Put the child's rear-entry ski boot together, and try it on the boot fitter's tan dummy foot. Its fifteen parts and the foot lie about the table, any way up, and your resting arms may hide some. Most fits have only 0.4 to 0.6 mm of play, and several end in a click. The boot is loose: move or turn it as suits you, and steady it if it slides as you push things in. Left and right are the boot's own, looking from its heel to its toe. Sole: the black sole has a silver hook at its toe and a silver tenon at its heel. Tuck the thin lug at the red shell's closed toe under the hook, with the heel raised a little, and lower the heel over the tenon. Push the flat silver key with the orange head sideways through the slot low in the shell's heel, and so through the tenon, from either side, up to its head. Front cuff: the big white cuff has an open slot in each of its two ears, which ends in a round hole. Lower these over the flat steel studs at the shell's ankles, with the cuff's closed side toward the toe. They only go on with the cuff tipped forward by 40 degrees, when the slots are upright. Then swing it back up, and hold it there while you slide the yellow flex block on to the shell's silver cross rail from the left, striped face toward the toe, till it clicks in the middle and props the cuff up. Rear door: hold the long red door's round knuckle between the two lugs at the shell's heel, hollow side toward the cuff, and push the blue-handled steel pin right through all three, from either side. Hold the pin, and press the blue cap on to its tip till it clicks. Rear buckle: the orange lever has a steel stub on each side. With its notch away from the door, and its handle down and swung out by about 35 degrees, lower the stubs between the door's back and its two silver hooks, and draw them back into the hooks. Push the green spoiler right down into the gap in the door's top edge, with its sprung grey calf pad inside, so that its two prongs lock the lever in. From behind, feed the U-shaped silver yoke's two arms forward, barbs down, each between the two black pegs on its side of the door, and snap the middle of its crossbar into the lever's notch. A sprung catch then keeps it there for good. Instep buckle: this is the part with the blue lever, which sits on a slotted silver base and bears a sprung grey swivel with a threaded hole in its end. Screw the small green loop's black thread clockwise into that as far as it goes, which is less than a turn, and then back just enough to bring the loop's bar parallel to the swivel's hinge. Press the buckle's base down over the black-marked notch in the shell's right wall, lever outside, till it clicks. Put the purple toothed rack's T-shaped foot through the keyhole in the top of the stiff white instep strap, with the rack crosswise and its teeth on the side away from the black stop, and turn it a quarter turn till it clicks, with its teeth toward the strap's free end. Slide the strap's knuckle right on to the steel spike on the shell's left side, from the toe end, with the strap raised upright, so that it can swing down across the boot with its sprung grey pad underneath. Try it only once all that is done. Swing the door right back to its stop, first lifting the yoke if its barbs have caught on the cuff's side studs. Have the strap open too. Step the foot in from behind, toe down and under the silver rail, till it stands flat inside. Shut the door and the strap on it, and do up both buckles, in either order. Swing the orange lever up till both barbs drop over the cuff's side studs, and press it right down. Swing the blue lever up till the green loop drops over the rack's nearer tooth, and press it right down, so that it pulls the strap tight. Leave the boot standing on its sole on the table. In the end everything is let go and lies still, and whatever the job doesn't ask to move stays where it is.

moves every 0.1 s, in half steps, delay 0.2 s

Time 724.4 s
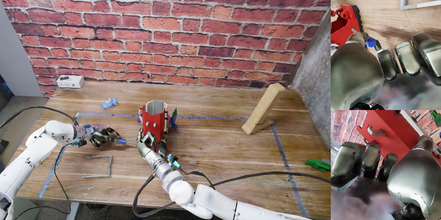C547 R490676384519497598598501481083e588650278 L449706391582545465493568573015e391641290

R498494502
R498494502
R498494502
R498494502
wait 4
